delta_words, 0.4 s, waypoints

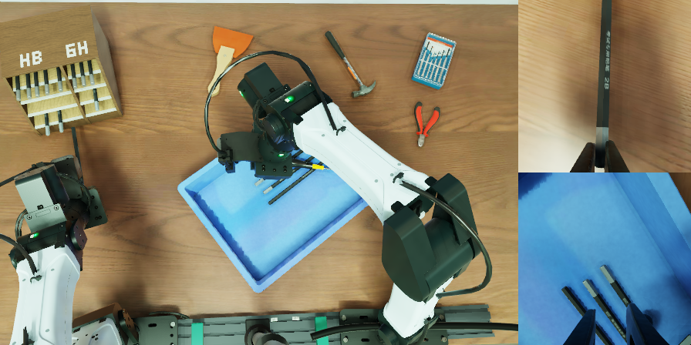R 29 776 274, -19 98 -4, -5 4 100, 17. L -307 813 212, -16 85 50, 95 0 31, 6. Camera 885, 3 95 32, 100 -3 0

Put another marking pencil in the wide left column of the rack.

R right 32 down 7 near 27 tipaway 2 ccw 23 tipright 2 close 1 L left 2 up 8 away 12 tipaway 2 cw 2 close 6
